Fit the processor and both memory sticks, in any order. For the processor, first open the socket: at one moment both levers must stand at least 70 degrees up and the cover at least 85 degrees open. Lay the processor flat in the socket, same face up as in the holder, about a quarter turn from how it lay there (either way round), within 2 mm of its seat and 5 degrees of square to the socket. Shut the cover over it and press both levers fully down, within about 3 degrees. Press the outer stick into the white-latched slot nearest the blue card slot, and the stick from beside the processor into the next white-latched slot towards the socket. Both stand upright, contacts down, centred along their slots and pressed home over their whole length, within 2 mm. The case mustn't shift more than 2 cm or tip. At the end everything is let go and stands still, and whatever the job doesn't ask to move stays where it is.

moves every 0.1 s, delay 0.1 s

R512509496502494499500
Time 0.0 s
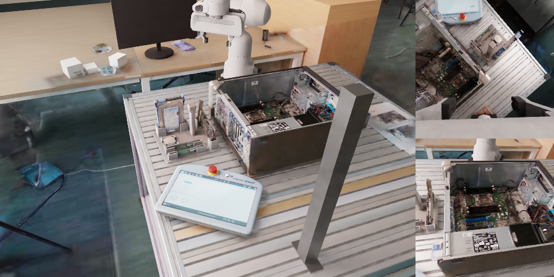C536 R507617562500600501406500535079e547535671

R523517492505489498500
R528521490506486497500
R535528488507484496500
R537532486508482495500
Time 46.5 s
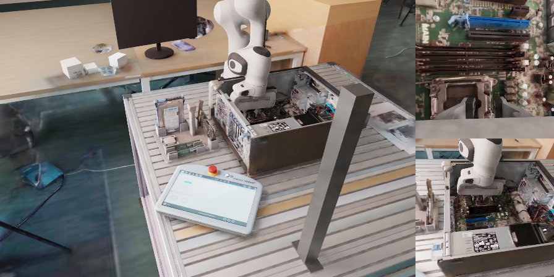C536 R543693552492600497406491468021e539543593

R499500500500500500493
R499500500500500500493
R499500500500500500493
R496497499
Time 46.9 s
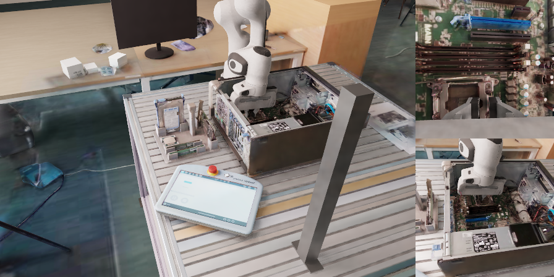C536 R543693553492600497406492467013e539543593

R496497499
R496497499
R496496499500500502506
R496494499
R496492499499500504500
R496490499499500506500
R497487500498500507500
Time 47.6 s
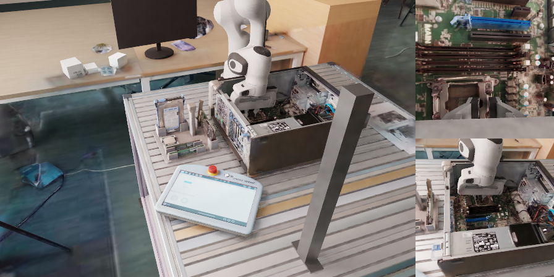C536 R543693553492600497406491467013e540543593

R497485500498500508500
R498483500497500509500
R499481500497500509500
R499481500497501508500
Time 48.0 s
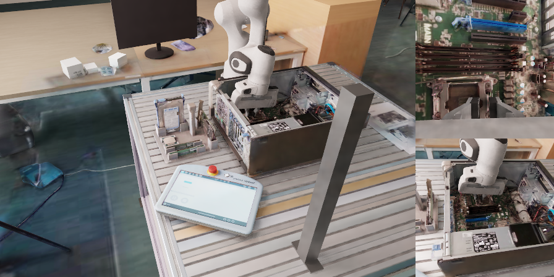C536 R543692553486599496407485467013e543542595

R500481501497501508500
R499483500497501505500
R499485500498500504500
R499487500
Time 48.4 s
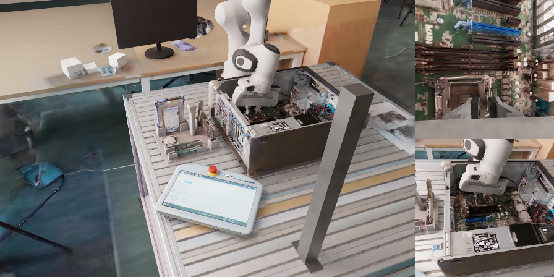C536 R544690553480598494408479468013e546540598

R499488500
R499488500
R499488500
R498489500
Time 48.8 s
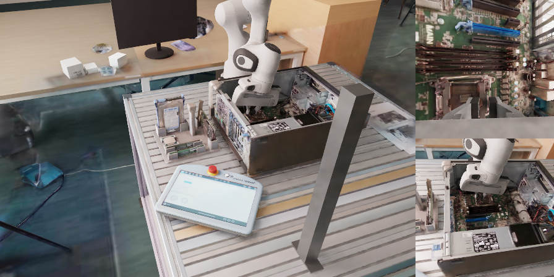C536 R544689553479598494408478468013e545540599

R498491500
R497494499
R500499502500500499506
R503505506
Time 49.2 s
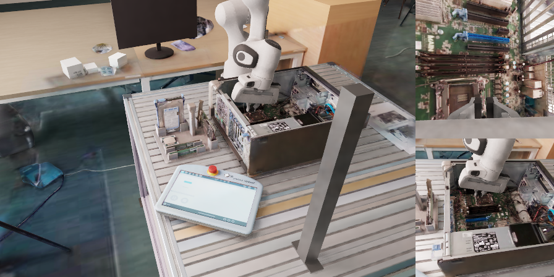C536 R543685551478597491408476469006e544537602

R503508507
R500500500500500500500
R500500500
hold
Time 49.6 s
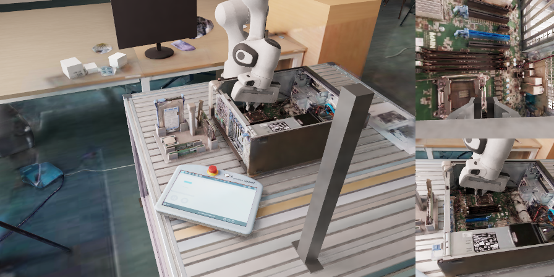C536 R543685553478597492408477469006e544537603

hold
R500499498
R500499498
R502502498501501496523
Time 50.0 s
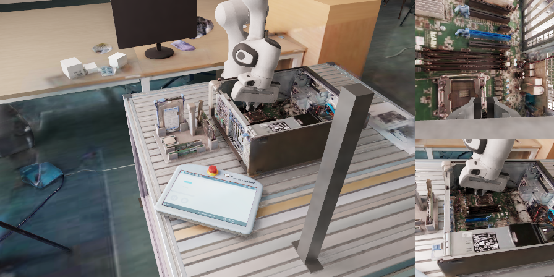C536 R543685553478597492408476468006e543537603

R504504498503501493523
R504506498503501493512
R502508499502500494500
R500510500501499496500
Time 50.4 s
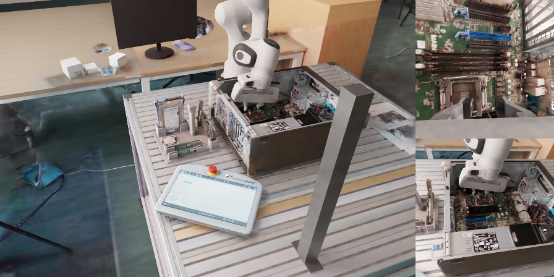C536 R543685552480598494407479470029e543537603

R500513500501499496500
R500513500502498497500
R499515499502498497500
R498515498
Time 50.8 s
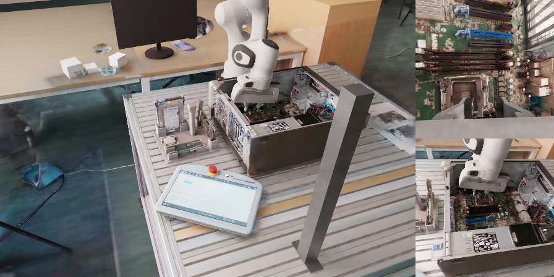C536 R543686553482598494406481470028e543538602

R498515496
R498515495
R498513494
R497512494
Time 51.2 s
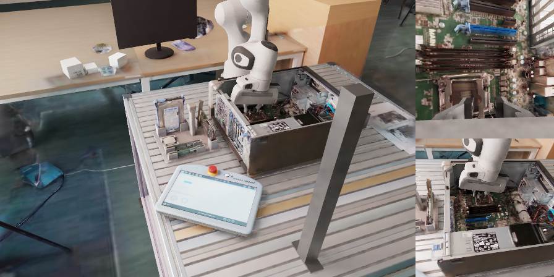C536 R543688554483598495406482470028e543539600

R498510494
R498509495
R499508495
R499508495
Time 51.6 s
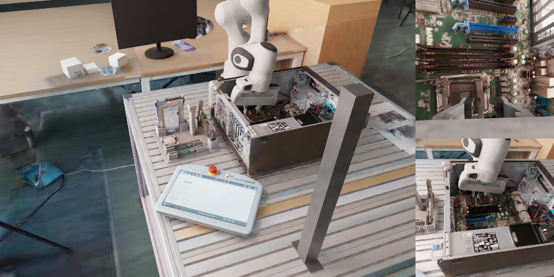C536 R543689553483598495406482470028e544540598

R498507496
R498506497
R498503498
hold
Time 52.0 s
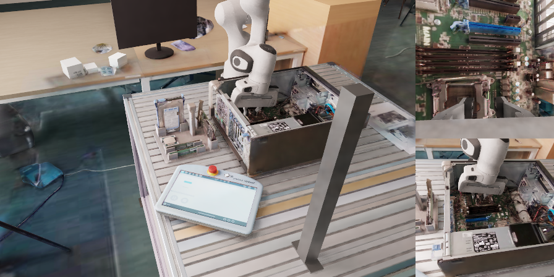C536 R543691552484599495406483469028e545541596

hold
R501498500
R502498501
R502498501
R502498501
R502498501
R502498501
R502498501
R502498501
R503498502
R503498504
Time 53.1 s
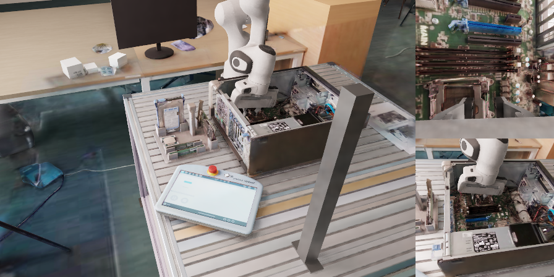C536 R543691552484599495407484468028e545541595

R502498504499501500495
R502498504500501500495
R502499504500501501493
R500498503500502501493
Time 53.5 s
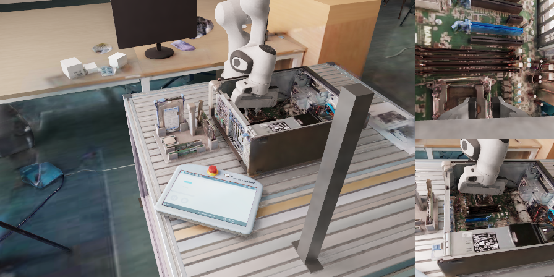C536 R543691552485599495407484468019e545541595

R500498503500502501495
R500498503500502501493
R500498503500502501495
R500498503500502501495
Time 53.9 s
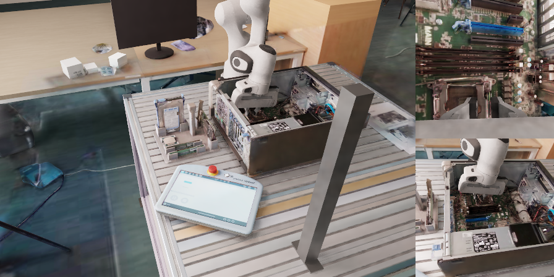C536 R543691552485599495407484468017e545541596

R500497503499502502506
R500495503499501503500
R501493503499501504500
R501492503499501505500
